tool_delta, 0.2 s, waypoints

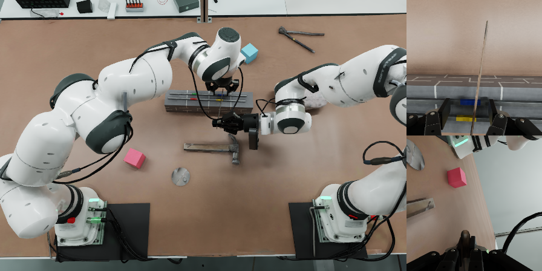R 44 902 387, -98 19 7, -17 -95 24, 12. L 72 945 552, 0 100 0, 100 0 -5, 57. Camera 1037, -1 94 35, 100 1 0

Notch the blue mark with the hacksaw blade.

R502499497500500499488 L500500500500500500459
